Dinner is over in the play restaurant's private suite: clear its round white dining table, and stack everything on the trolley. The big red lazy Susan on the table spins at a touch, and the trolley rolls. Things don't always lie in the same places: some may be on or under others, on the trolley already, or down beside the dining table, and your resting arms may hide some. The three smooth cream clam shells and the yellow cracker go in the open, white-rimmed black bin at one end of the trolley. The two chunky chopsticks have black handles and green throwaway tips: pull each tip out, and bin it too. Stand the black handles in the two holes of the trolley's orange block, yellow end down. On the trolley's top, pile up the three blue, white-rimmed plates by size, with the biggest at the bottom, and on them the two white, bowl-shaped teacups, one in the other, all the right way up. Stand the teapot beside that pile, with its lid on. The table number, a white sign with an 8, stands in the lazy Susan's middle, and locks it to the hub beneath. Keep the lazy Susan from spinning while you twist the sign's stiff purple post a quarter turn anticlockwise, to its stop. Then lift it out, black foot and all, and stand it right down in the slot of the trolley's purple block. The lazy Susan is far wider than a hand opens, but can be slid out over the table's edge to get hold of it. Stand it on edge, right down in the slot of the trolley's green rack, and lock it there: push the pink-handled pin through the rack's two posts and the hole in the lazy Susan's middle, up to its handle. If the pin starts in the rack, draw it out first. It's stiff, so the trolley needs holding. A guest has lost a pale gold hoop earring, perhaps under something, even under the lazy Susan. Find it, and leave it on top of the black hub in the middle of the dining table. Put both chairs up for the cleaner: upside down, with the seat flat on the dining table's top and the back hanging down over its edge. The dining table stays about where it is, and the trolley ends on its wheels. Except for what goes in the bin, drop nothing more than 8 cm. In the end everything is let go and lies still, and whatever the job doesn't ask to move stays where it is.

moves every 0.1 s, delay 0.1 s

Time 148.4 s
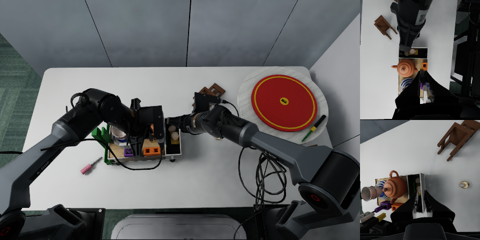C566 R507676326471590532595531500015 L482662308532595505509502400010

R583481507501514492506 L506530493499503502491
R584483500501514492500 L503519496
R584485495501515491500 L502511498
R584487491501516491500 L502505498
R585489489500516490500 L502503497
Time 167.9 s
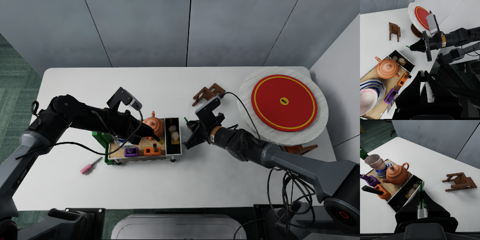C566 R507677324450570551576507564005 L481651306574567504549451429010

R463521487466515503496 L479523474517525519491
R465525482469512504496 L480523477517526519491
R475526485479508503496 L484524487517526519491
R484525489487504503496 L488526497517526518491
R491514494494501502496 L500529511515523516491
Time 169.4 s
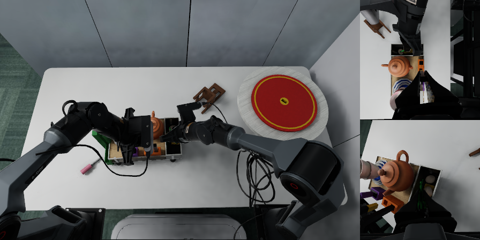C566 R493689321455586526586533540011 L476669305540591502505500400010

L501502501
hold
hold
hold
hold
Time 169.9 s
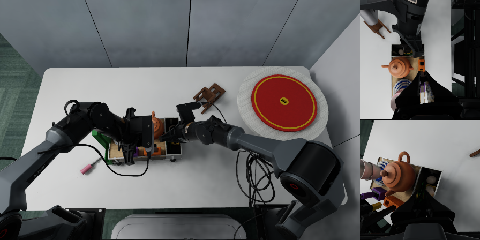C566 R493689321455585526586533539015 L477669305540592502505501400010

hold
hold
hold
hold
hold
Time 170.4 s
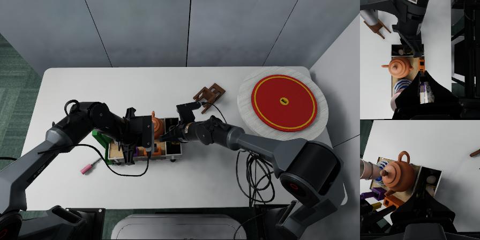C566 R493689321455585526586533539015 L477669305540592502505501400010

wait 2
R502485502 L500504500
R505470504500502500500 L500507500
R523463519500507499500 L500506500
R540462534501512498500 L500505499
R557467543501515496500 L501503499
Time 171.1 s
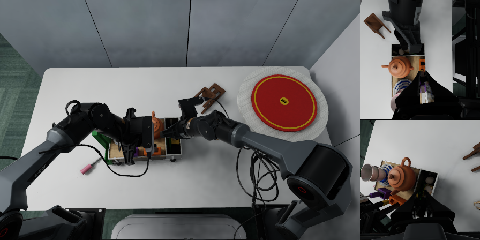C566 R496682324457586527588532536015 L477670306540592503504501400010

R564470543501517495500 L501502498
R568471538501517494540 L501502498
R570471534500518494540 L500502498
R573472529500518494540
R575473526500519494527
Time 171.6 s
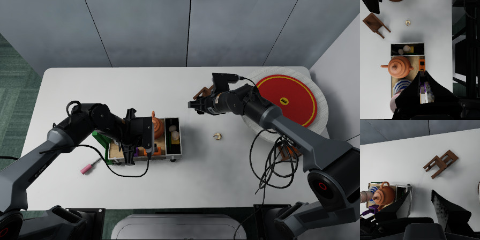C566 R522671341472589536596525513055 L477671305540592503504501400010

R575477527500520493514
R575480529500521493500
R575487533500521493500
R574493536500520493500
R574501536499520493500
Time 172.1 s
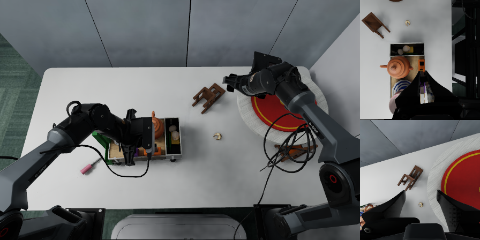C566 R553663355491591541598516485075 L477671305540592502505501400010

R574505535498520493500
R576506530498520493500
R577507526498520493500
R578507520498520494500
R579508517498520494500
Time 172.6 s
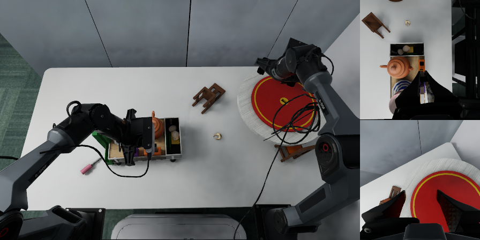C566 R584665369512591539591506458075 L477671305540592502504501400010

R570507511498517494500
R562506506498515495500
R547505502499511496500
R535503501499508497500
R519502500499505498500
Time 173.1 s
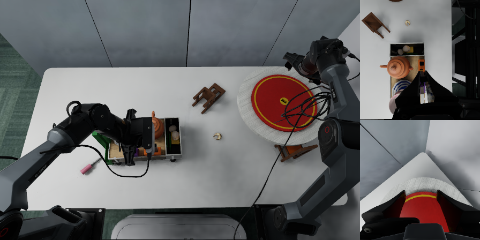C566 R611668374526591533579499439075 L477671305540592502504501400010

R509500500
R503500500
hold
hold
hold
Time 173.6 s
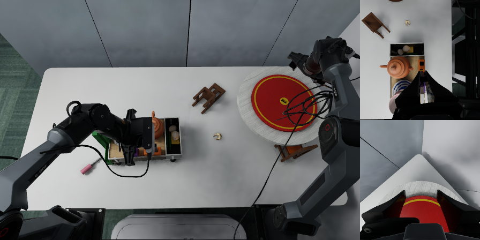C566 R614669374528591531577498437075 L477671305540592502504501400010

L500503501
L501505502
L501506502
L500506501
L500506501
L500504500
hold
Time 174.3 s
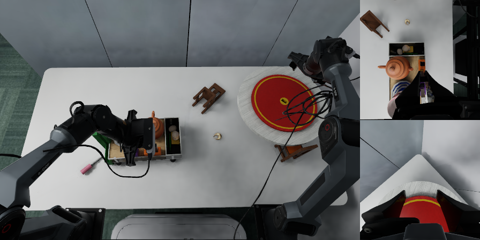C566 R614669374528591531577498437075 L477673305540592502504500400010

hold
hold
hold
L500500501501499500491
L500500502
L500500502
L499500502
L499500502
L499500502
L500500502
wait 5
L499501502
L499502502
L500503501
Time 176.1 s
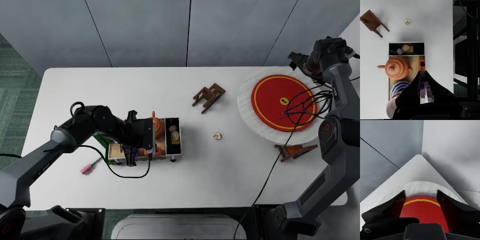C566 R614669374528591531577498437075 L477674305540591502505500400010

L500504501
L500506501
L499508501
L499510501
L500500500500500500491
